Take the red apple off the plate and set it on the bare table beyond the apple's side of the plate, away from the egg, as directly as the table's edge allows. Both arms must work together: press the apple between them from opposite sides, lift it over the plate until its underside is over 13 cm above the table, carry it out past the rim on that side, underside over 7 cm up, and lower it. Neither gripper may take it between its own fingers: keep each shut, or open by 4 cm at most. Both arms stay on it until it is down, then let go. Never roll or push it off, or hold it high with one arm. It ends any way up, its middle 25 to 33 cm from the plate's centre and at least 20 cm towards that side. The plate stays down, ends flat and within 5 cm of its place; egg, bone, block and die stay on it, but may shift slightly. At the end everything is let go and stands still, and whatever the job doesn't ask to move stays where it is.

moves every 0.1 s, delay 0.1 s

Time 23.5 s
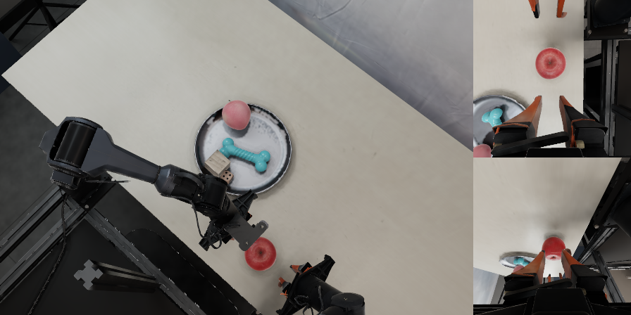C573 R526774264462586534430498428031 L497772291523596485430506429031

hold
hold
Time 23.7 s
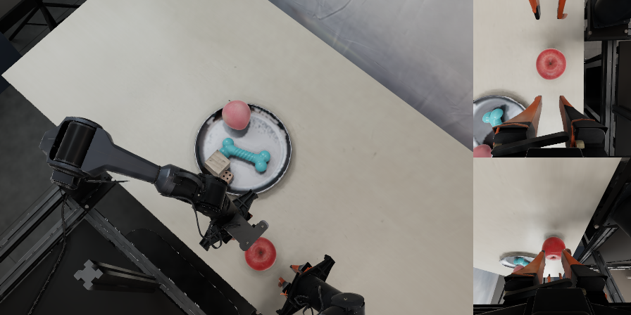C573 R526774264462586534430498428031 L497772291523596485430506428031

hold
hold
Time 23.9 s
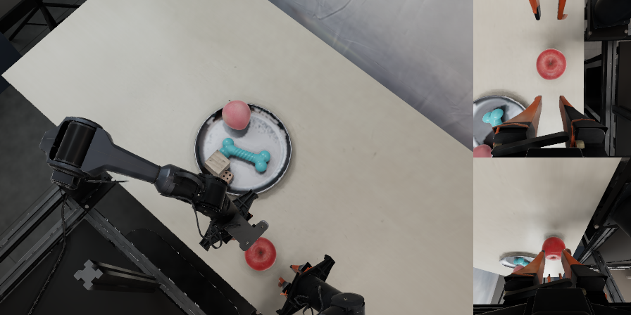C573 R526774264462586534430498428031 L497772291524596485430506428031

hold
hold
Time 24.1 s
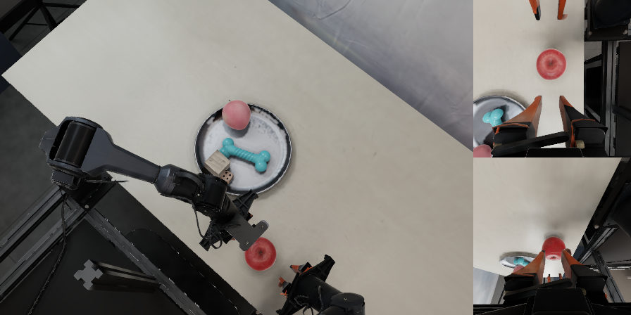C573 R526774264462586534430498428031 L497772291524596485430506428031

hold
hold
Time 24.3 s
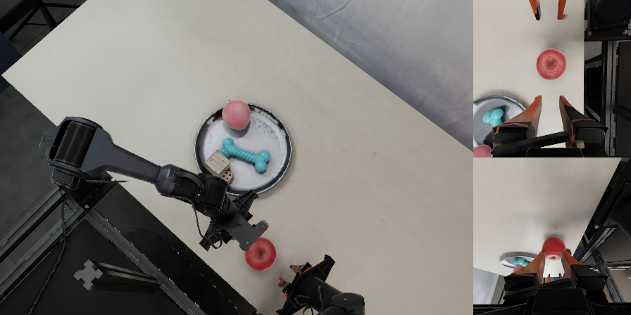C573 R526774264462586534430498428031 L497772291524596485430506428031

hold
hold
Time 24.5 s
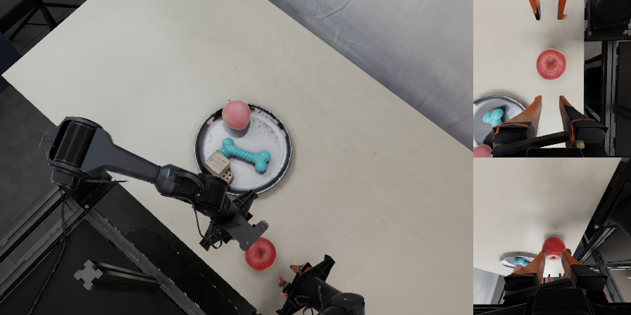C573 R526774264462586534430498428031 L497772291524596485430506428031

hold
hold
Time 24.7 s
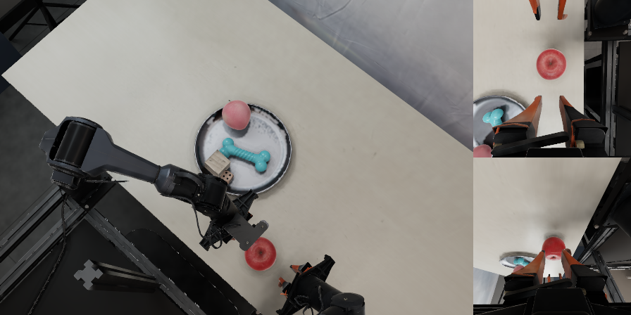C573 R526774264462586534430498428031 L497772291524596485430506428031

hold
hold
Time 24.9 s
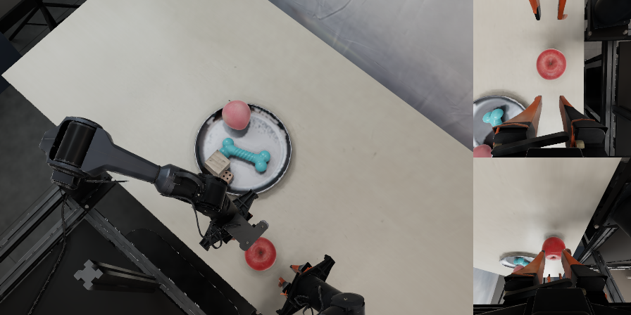C573 R526774264462586534430498428031 L497772291524596485430506428031

done
